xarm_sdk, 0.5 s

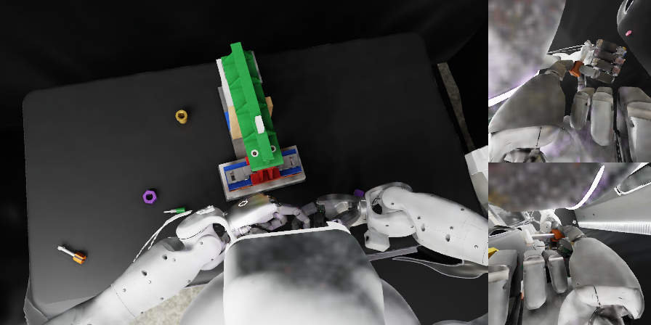R 219 -80 238, -52 79 32, -37 -55 75, 18, tips -41 -83 194, -40 -112 195, -23 -78 94, -2 -80 88, 17 -86 79. L 218 -79 239, -51 -82 -27, 85 -53 -1, 17, tips -49 83 188, -49 111 190, -27 82 91, -7 83 86, 12 89 76. Camera 188 52 1101, 23 -3 -97, -13 -99 0
right.set_servo_cartesian([219.3, -80.1, 237.9, 66.5, 35.5, -160.8])
right.set_gripper_position(162)
right.move_thumb(-40.9, -83.1, 193.7)
right.move_index(-39.9, -111.6, 195.1)
right.move_middle(-22.5, -78.5, 94.1)
right.move_ring(-2.3, -79.9, 88.3)
right.move_little(16.7, -85.6, 78.7)
left.set_servo_cartesian([218.1, -79.1, 239.1, -178.4, 74.3, 59.7])
left.set_gripper_position(156)
left.move_thumb(-49.0, 83.0, 188.1)
left.move_index(-49.1, 110.9, 189.6)
left.move_middle(-27.3, 81.8, 90.8)
left.move_ring(-7.3, 83.2, 86.1)
left.move_little(12.1, 88.6, 76.0)

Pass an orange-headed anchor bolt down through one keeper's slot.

right.set_servo_cartesian([217.8, -79.9, 238.2, 66.5, 35.5, -160.8])
right.set_gripper_position(350)
right.move_thumb(-45.7, -73.9, 197.0)
right.move_index(-41.8, -117.4, 196.8)
right.move_middle(-22.5, -78.4, 94.2)
right.move_ring(-2.3, -79.9, 88.4)
left.set_servo_cartesian([218.7, -79.1, 238.3, -177.8, 74.2, 60.4])
left.set_gripper_position(82)
left.move_thumb(-49.1, 82.6, 188.3)
left.move_index(-49.2, 111.0, 189.7)
